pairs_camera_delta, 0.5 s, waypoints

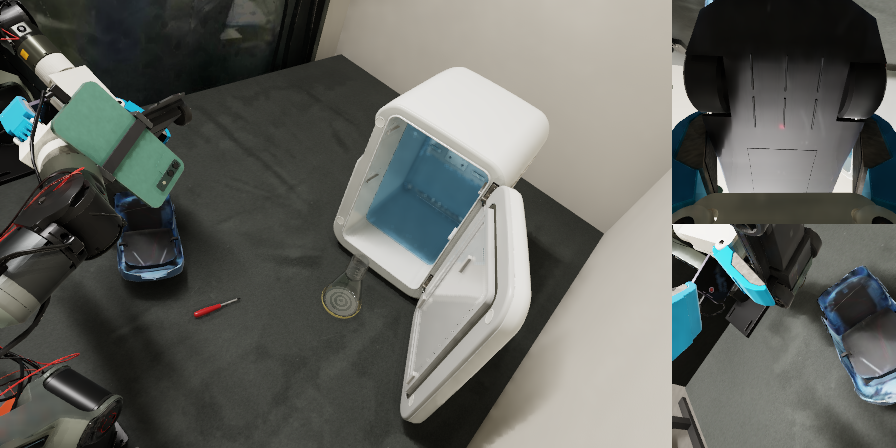R -396 -127 643, -56 -36 74, 55 51 66, 81. L -358 -125 832, 67 73 9, 43 -49 76, 128. Camera 786, 27 -67 -69

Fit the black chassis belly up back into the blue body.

R: position x=-22 y=+34 z=+13 rotation rx=+0.5 ry=+1.0 rz=-8.0 grip=+1 | L: position x=-6 y=+29 z=+31 rotation rx=+17.7 ry=+2.8 rz=+15.7 grip=-40
